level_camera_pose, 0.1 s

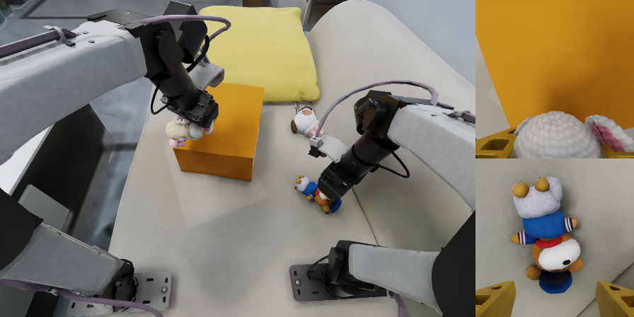R 243 477 271, -10 99 8, 73 1 69, 58. L -85 365 382, 15 91 39, 86 7 -50, 40. Camera 559, 1 82 58, 100 -1 0
R561619318490599508573501569058 L479591346515591539586507450040

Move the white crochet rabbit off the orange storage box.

R561619318490599509573501569059 L466597332502592540597508476033
